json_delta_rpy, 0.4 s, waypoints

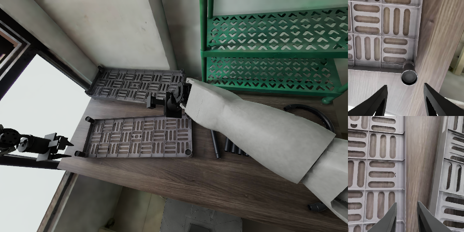R 577 198 78, 4 56 -83, 97 18 17, 25. L 326 585 103, 4 -17 -98, -96 -27 0, 45. Camera 333 -2 623, 37 27 -89, 21 -96 -20

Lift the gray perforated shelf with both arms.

{"right": {"position": {"x": 0.0, "y": 0.0, "z": 0.1}, "grip": 0.29}, "left": {"position": {"x": 121.9, "y": -86.1, "z": -2.6}, "rotation": {"roll": 2.8, "pitch": -13.9, "yaw": -17.3}, "grip": 0.51}}
